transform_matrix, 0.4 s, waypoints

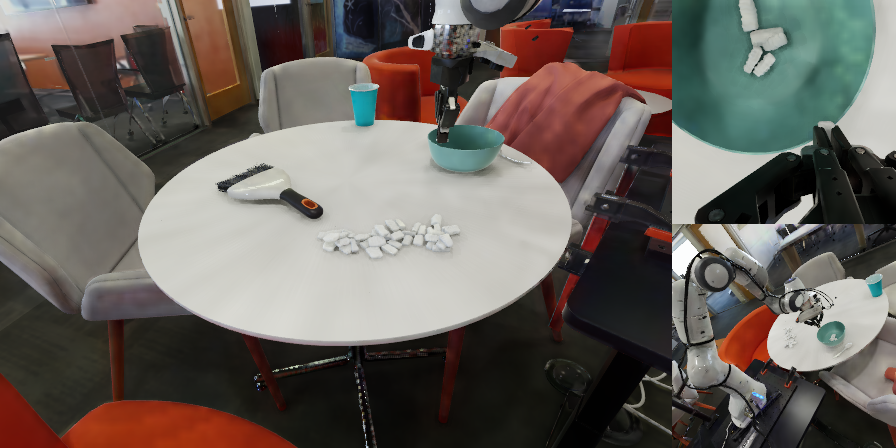R 539 -66 92, 2 -1 -100, -63 77 -2, 7. Camera 184 625 371, 60 -58 -55, -73 -68 -7
matrix: -0.773 -0.635 0.020 0.539 -0.635 0.773 -0.009 -0.066 -0.010 -0.020 -1.000 0.092; gripper: 0.007

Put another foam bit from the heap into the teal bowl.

matrix: -0.730 -0.684 -0.002 0.533 -0.684 0.730 0.002 -0.132 0.000 0.002 -1.000 0.089; gripper: 0.000
